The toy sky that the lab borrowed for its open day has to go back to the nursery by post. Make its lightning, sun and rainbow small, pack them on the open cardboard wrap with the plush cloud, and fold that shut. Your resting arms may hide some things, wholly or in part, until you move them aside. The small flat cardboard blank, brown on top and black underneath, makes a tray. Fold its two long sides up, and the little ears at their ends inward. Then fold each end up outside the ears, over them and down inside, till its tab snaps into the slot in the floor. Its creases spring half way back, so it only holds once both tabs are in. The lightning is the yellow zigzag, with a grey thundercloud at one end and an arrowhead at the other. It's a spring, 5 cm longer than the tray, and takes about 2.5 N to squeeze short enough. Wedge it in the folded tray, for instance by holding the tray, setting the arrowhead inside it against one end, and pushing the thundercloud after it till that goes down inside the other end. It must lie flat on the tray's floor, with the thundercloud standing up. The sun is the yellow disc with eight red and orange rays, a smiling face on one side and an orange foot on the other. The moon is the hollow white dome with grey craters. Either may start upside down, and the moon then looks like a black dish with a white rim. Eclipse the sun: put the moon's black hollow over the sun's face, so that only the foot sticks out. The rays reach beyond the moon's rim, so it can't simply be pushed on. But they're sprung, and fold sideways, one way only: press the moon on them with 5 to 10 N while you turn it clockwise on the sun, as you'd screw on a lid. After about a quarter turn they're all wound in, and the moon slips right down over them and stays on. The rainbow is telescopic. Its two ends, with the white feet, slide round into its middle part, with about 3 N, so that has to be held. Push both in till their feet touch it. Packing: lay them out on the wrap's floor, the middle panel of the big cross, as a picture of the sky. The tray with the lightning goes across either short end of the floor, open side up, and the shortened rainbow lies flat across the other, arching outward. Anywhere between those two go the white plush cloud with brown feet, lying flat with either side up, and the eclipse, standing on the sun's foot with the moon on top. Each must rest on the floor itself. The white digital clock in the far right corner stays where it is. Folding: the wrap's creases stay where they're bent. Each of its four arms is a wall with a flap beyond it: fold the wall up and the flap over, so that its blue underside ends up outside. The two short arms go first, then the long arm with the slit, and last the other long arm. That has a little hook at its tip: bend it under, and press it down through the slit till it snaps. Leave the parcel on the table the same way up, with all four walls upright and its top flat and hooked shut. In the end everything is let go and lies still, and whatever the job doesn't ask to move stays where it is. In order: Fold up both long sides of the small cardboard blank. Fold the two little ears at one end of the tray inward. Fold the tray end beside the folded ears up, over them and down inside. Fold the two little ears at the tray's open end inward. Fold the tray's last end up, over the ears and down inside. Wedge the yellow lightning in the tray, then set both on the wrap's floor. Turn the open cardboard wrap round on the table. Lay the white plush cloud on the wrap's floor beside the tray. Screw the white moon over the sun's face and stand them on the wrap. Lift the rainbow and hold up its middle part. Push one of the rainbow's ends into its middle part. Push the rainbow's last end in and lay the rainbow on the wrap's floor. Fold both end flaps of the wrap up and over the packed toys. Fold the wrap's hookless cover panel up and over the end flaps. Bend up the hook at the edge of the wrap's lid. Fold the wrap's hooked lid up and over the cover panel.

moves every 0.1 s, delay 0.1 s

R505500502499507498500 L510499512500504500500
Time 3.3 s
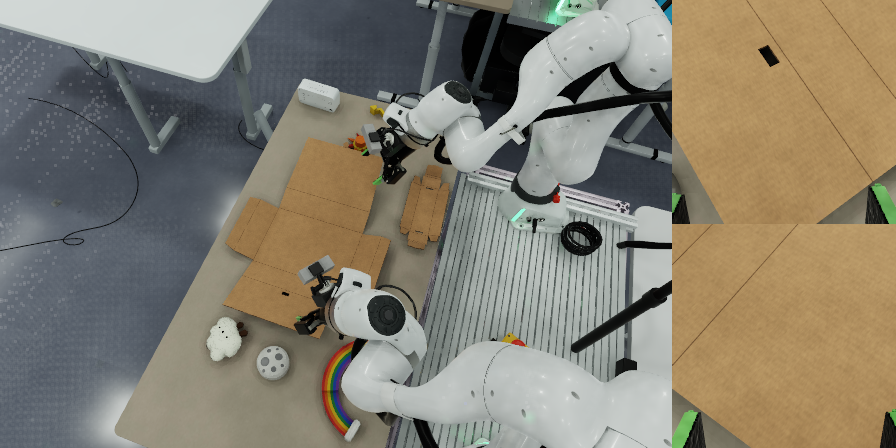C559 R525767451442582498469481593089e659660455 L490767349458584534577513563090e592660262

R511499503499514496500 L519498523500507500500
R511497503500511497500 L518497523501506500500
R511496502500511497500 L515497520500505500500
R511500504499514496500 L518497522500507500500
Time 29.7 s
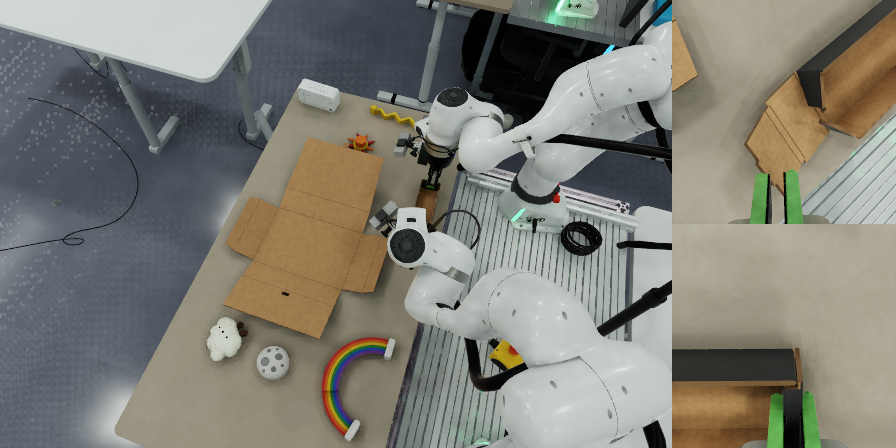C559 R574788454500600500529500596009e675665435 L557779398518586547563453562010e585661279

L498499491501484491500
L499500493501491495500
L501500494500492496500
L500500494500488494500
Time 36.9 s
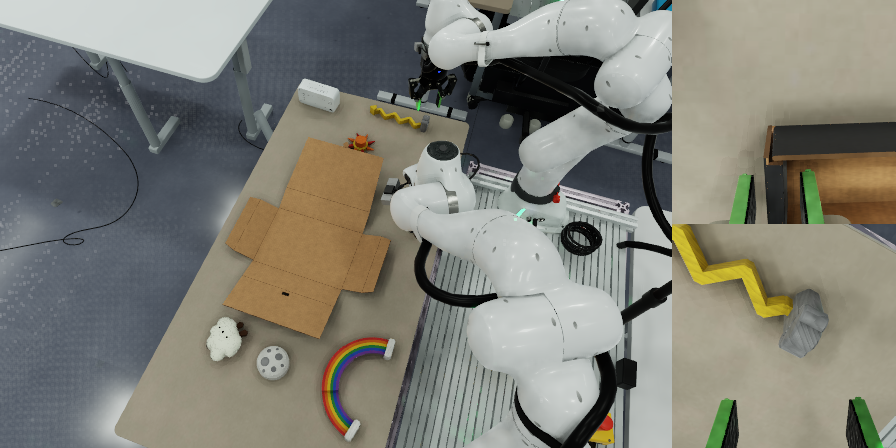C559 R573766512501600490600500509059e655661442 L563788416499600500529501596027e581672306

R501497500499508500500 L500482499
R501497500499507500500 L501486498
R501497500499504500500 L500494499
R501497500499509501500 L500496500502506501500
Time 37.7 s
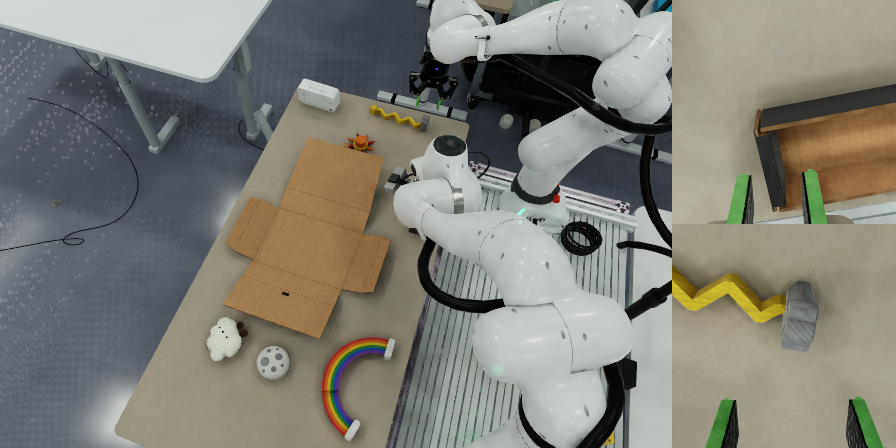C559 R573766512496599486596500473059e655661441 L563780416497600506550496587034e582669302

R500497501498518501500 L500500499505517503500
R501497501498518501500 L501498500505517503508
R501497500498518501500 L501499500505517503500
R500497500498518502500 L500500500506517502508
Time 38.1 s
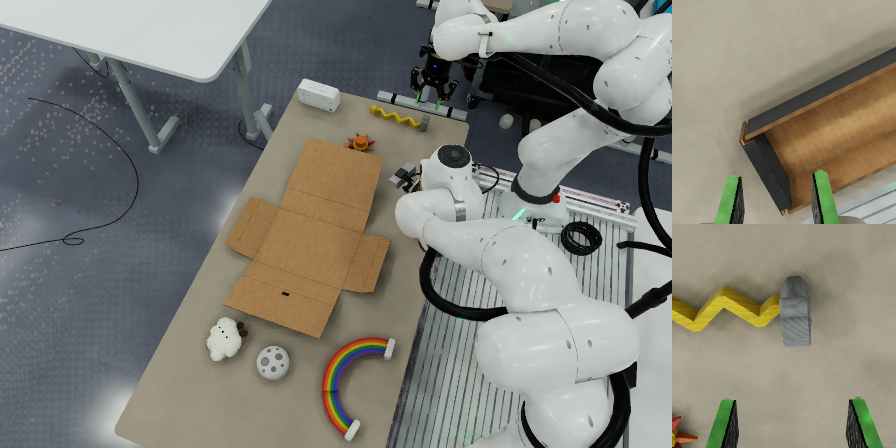C559 R573766513491598484585499448059e656662440 L563780416495599515571493571042e582668298

R501497500499518502500 L500500499506517502505
R500497500499518502500 L501499499506517502507
R500498501499517502500 L501500499505516502500
R500498501499517502500 L501500500505516502507
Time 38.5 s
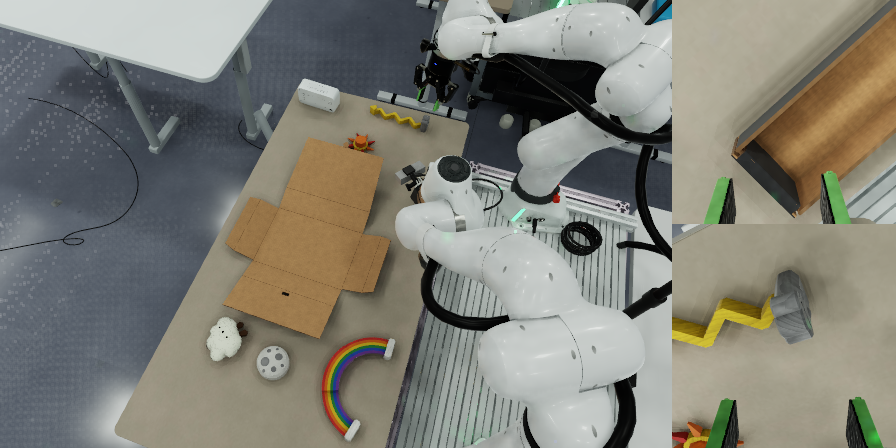C559 R573766513484598485568500427059e657663436 L563780416496597524586491550051e582666295

R501498501499518502500 L501499500505517502500
R500497500500518502500 L501499500506517502507
R500497501500518503500 L501500499506517502500
R500497501499518503500 L501501500506517502508
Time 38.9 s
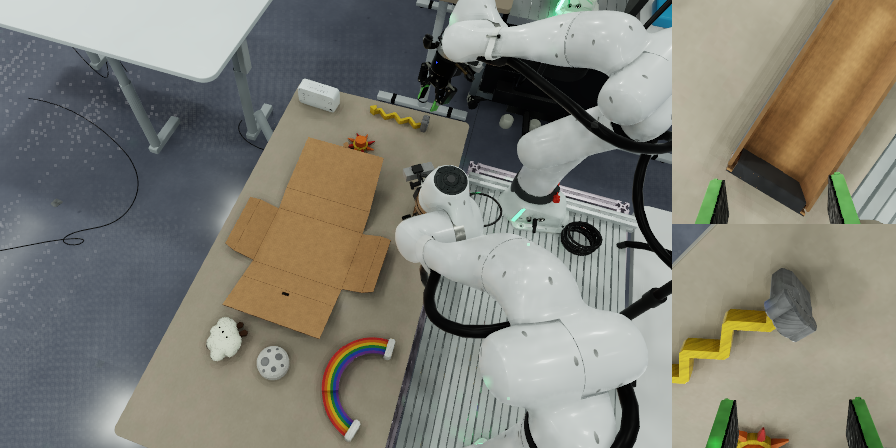C559 R572765514477597489545500411059e658664431 L563780416499595532597492525059e582666294

R501498501499518502500 L501499500505517502500
R500498500500510501500 L501499500505517502507
R500498499 L501500500505517502505
R500498500 L501500500506517502509
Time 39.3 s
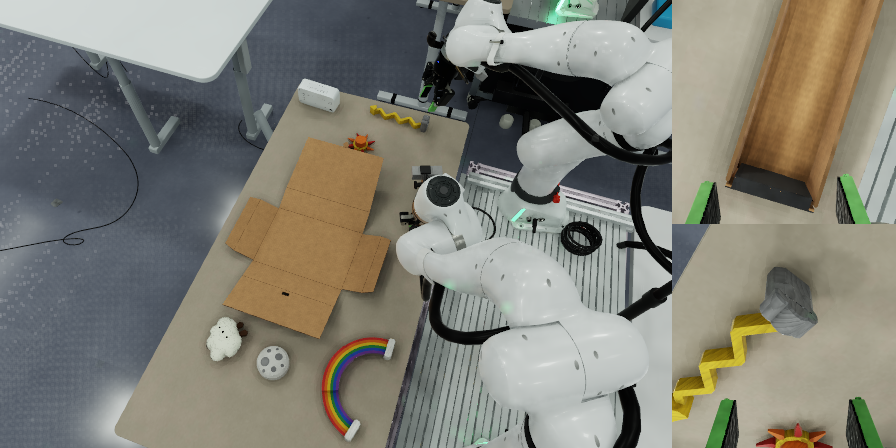C559 R572765514474596491530500405059e659666428 L563780417505592538600495499068e582665293

R501498501 L501499500506517502500
R501498501 L502499500506517502508
R500498501 L502500500505517502500
R500498501 L501500500503510501500
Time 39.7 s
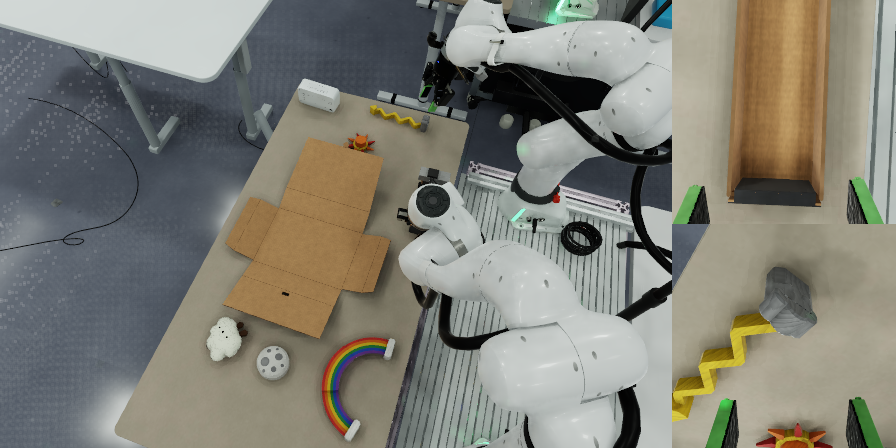C559 R573765514474596491530500405059e659666427 L564779417512589543596501473077e581665292

R500497500
R500498500
R500498500
R500498500
R500498500
R500498500
R500498501
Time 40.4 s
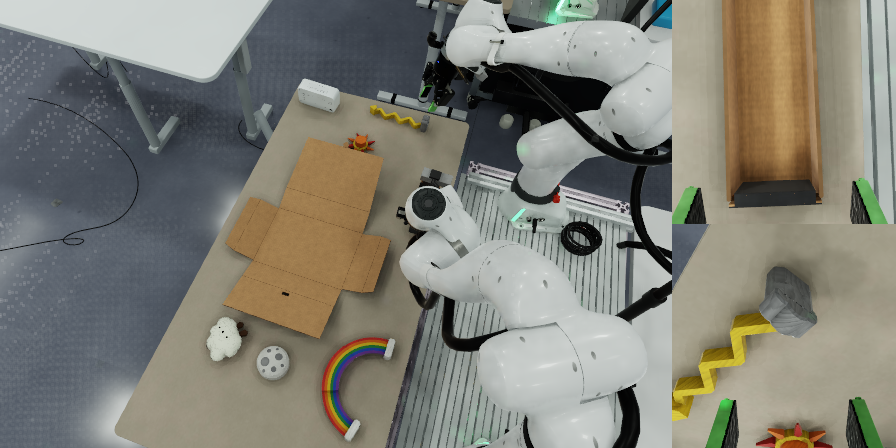C559 R573765514474596491531500405059e659666427 L563779417513589544596501470077e581665292

R500498501
hold
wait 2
R502505500500508500500 L500508500
R502511500500516500500 L500515500
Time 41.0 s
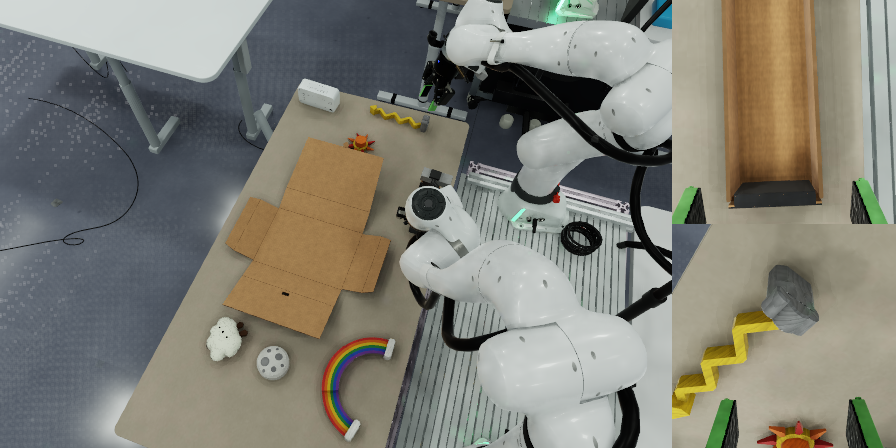C559 R573765514473596492526499403059e659666426 L564780416513589543595500470077e581666293

R503515500501519499500 L499520501
R502514500501519500500 L499518501
R502512501500518500500 L499516500
R503513501500518500500 L499517500
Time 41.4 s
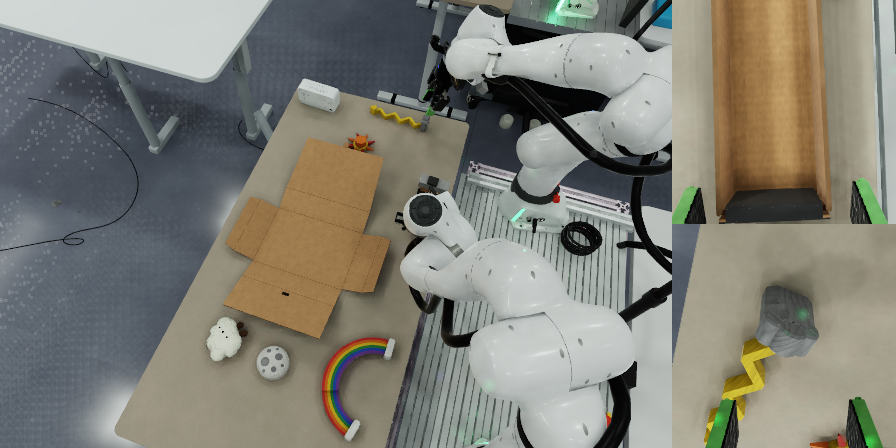C559 R574771514472596500498499400059e658668422 L563788417513589543595500470077e579668297

R502513501501519499500 L499510500
R502513501501519500500 L500503501
R502513500501518500500 L500497500500499500460
R502513501501518500500 L500498499500499500460
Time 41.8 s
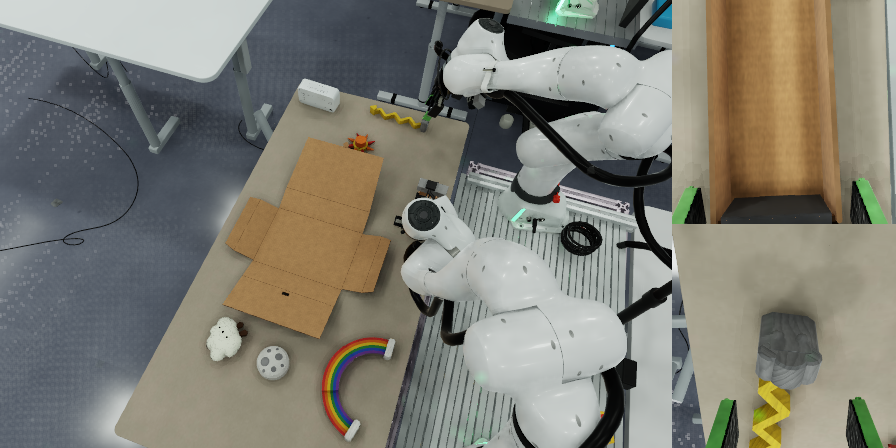C559 R575777514473596507470499404059e656669419 L563791417513589544596500471073e578669299

R501513501501511499500 L500499499500500500460
R500511500 L500500499500500500460
R499509501 L500500499500500500460
R499506501 L500500499500500500460
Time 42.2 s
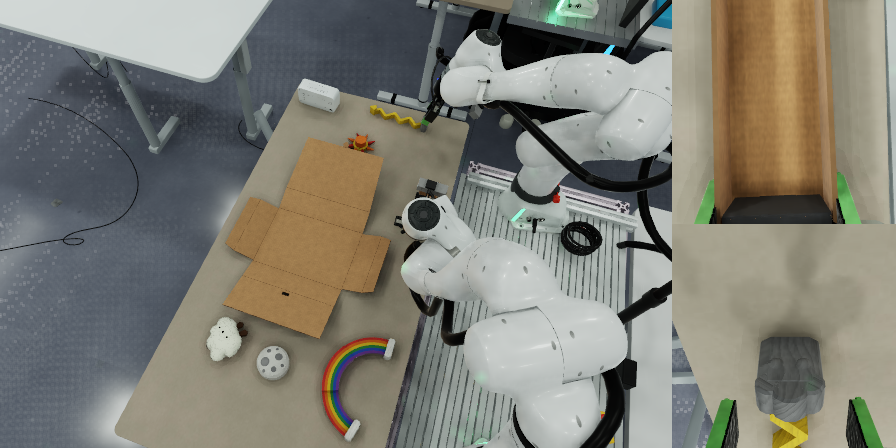C559 R575781515475596510461500408059e654670419 L563791417513589544596500471056e578669299

R500506500 L500500499500500500460
R500506500
R499508500
R499508501
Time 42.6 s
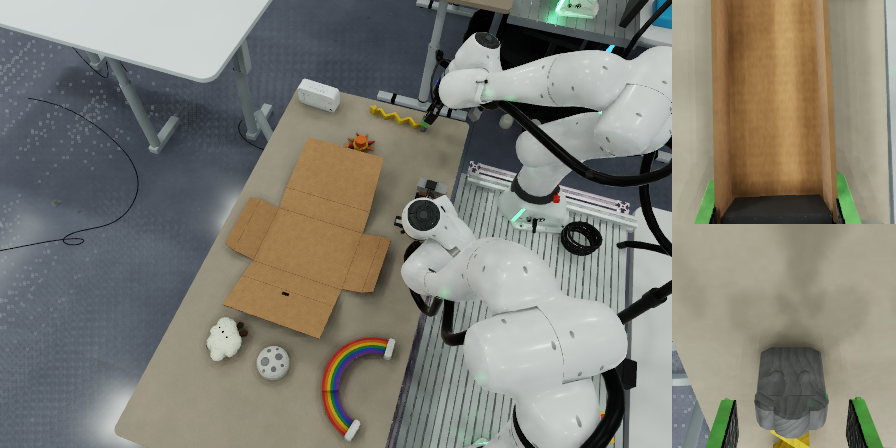C559 R575783515475596510461500408059e653669421 L563791417513589544596500471056e578668299

R499506500e494499502
R500503500e496501498
hold
hold
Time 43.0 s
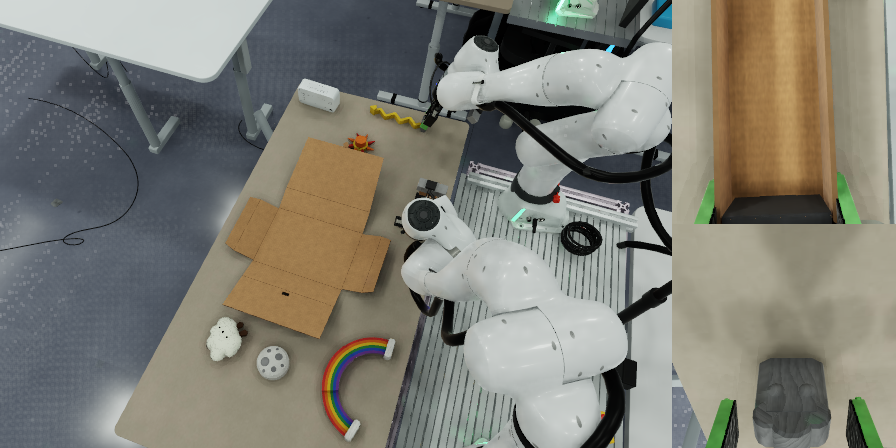C559 R575785515475596511461500408059e652668422 L563791417513589544596500471056e578668299

hold
hold
R500499500500500501460
R500499500500500501460
R500500499500500500460
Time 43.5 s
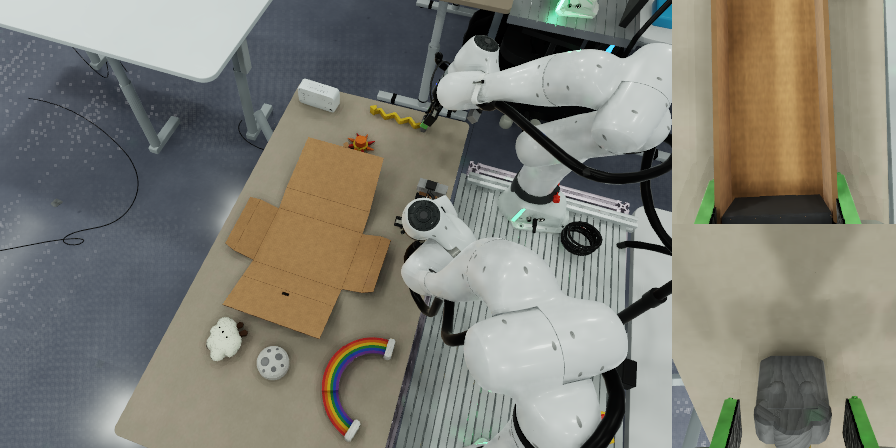C559 R575785515474596510461500408046e652668422 L563791417513589544596500471056e578668299

R500501499500500500460
R500500499500500500462
R500501500500500500462
R500485500500500500462
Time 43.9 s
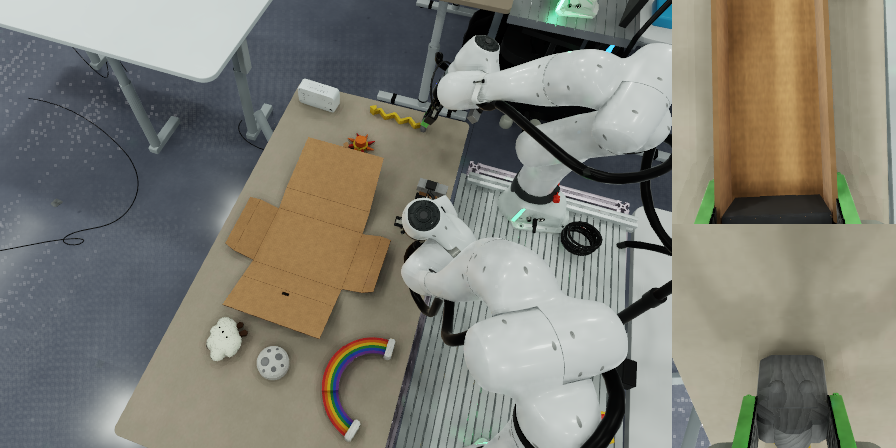C559 R575785515474596510461500408038e653669420 L563791417513589544596500471056e578668299

R500470500
R503466497500497499490
R506476494500494499490
R506489496499488500490
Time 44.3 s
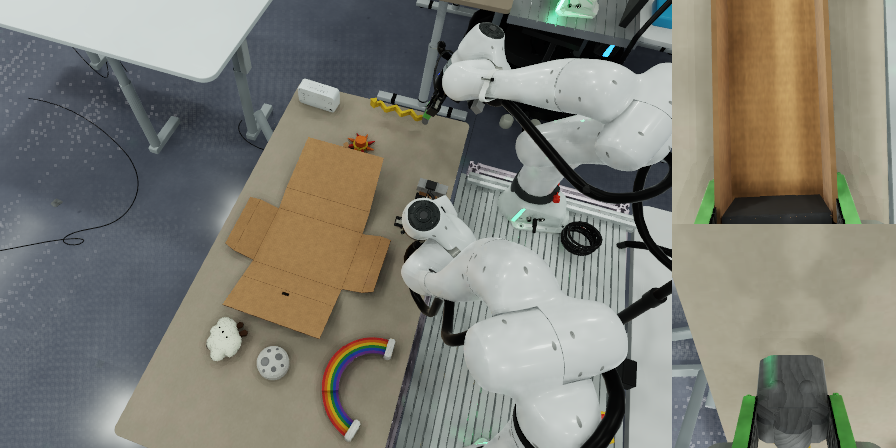C559 R576774514475596510466500406038e656673414 L563791417513589544596500471056e578668299

R504494497500483500490
R504497498500482500490e504495507
R504497497500482500490
R505496496499482500490
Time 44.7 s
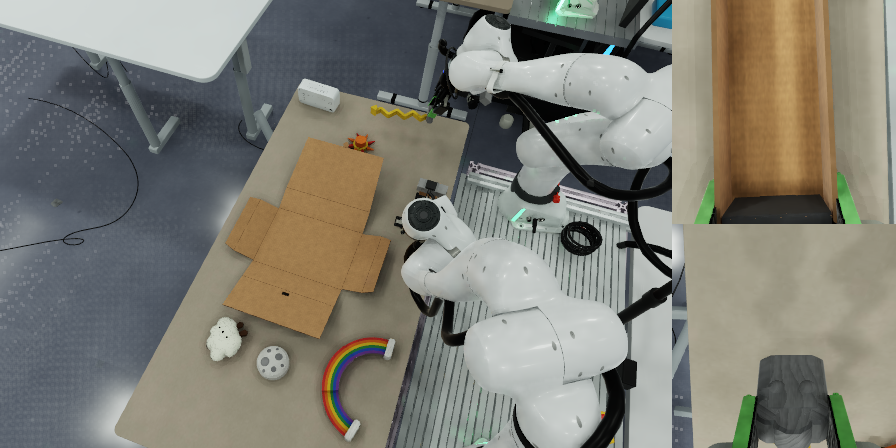C559 R578771512473596503492500400038e659672415 L563791417513589544596500471056e578668299

R505496496499481500490
R505498496500481500490
R505498496500482500490
R505498494500482500490
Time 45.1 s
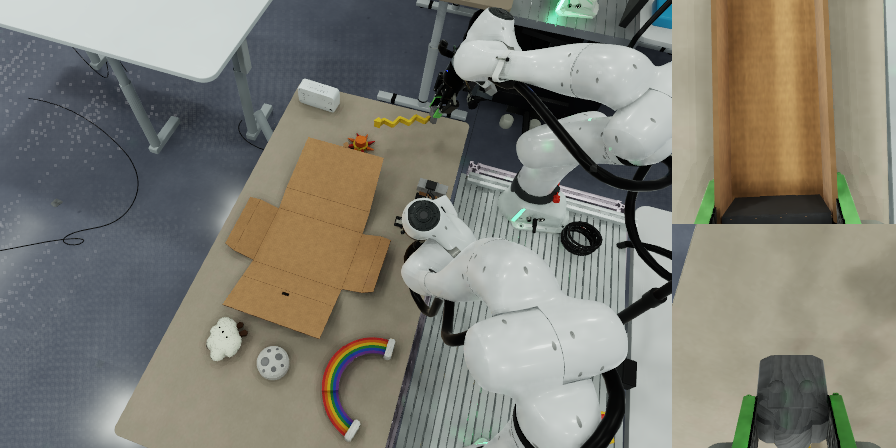C559 R580770510473596495520501402038e661671418 L563791417513589544596500471056e578668299

R504497493499482500490
R503498494499482500490
R503498494500482500490
R503498491501482499490
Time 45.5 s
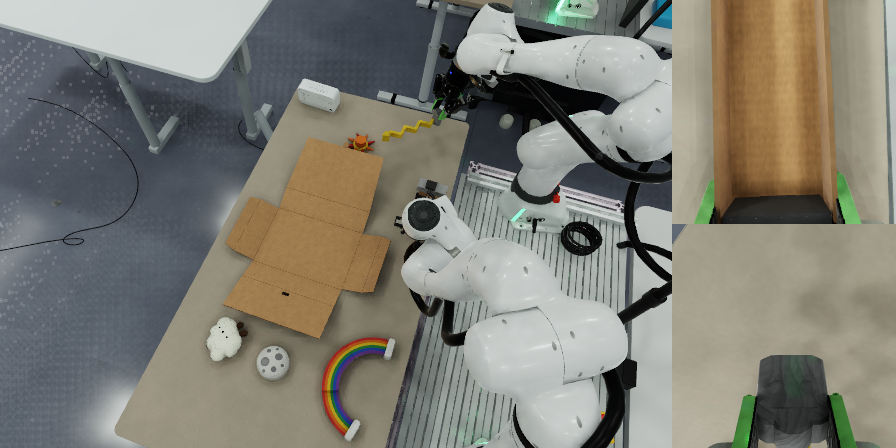C559 R581769507475596487547500412038e663669420 L563791417513589544596500471056e578668299

R504498487501482498490
R502497481502482498490
R501496478503482498490
R500497474504482498490
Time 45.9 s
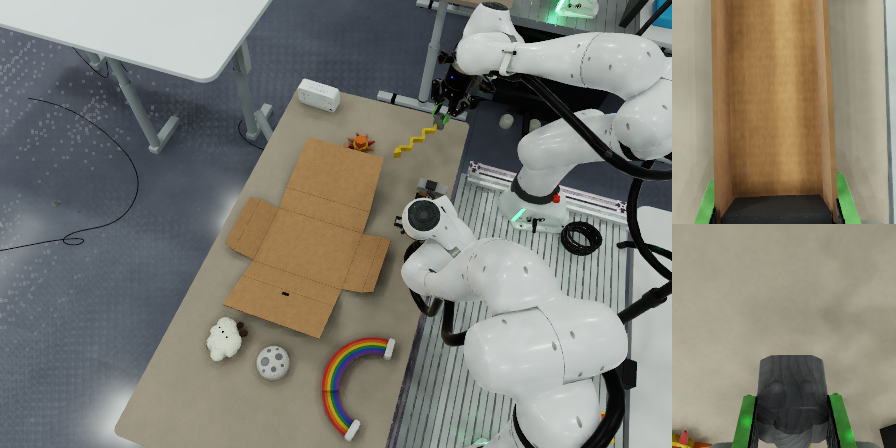C559 R582768499482597484570501428038e667670420 L563791417513589544596500471056e578668299

R500499473504483497490
R499500473504483497490
R499498473503482497490
R499498475503483497490
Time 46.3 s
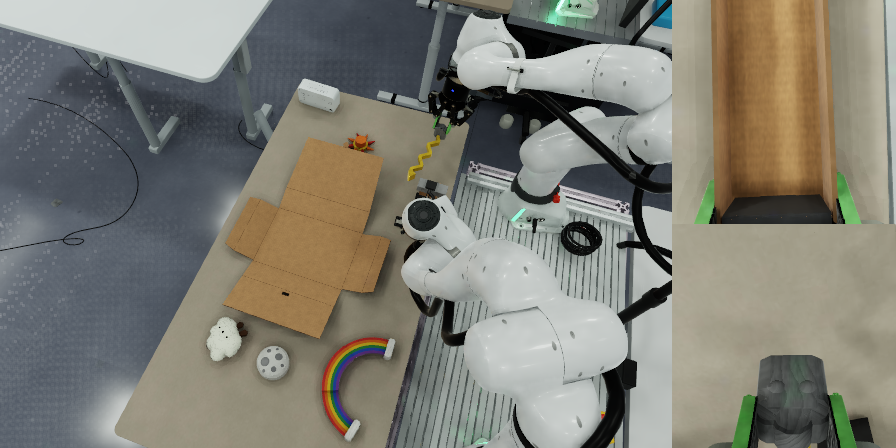C559 R581767487490598485587501450038e673673417 L563791417513589544596500471056e578668299

R498499477504483497490
R497501478504486498490
R498502480504491498490
R499502485503494498490
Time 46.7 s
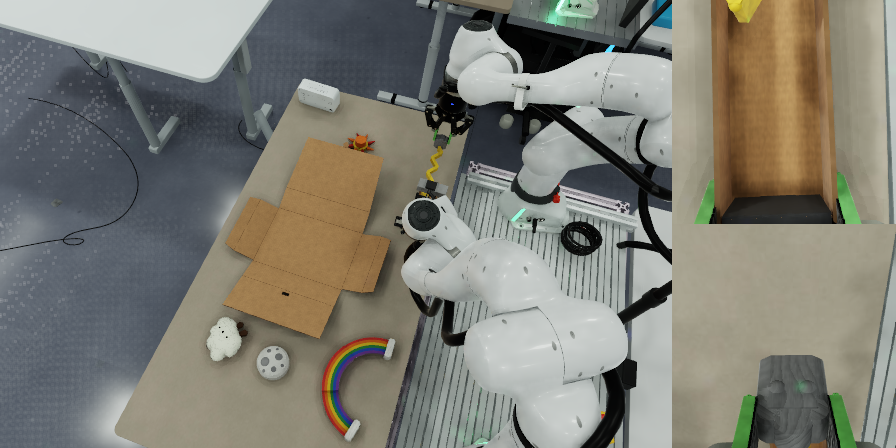C559 R580767478496599489595500469038e678675417 L563791417513589544596500471056e578668299

R499502492502497499490
R498502494502500499490
R497503494503500500490
R497504492503500500490
